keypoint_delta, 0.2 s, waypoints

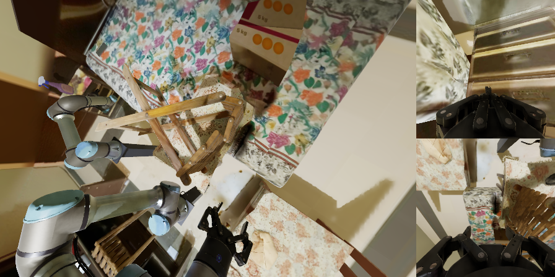R -44 454 -191, 25 88 40, -82 -3 58, 87. L -1612 1066 692, -56 50 66, -76 0 -65, 0. Camera 1458, -27 96 10, 96 27 0

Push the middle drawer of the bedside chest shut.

R500500500504500497496500503 L506532494503500501503500501
